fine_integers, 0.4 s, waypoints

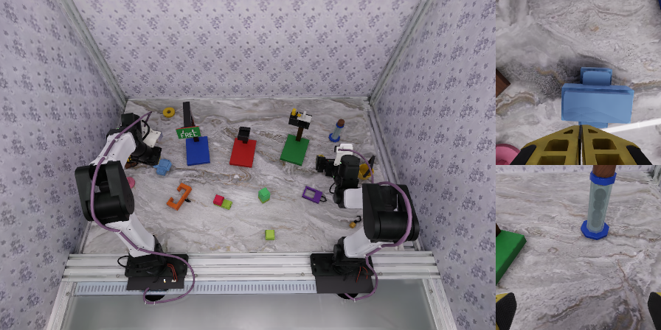R 379 -331 70, 89 -9 -45, -8 -100 4, 93. L 368 358 75, 26 -5 -96, -21 -98 -1, 0. Camera -169 -1 957, 50 0 -86, 0 -100 -1
37904,-33140,7020,26087,-814,16111,9300,36831,35759,7471,30748,-3236,4141,0

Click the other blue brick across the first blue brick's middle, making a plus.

37906,-33141,7025,26075,-818,16129,9300,37057,35894,7276,30783,-3704,4169,0
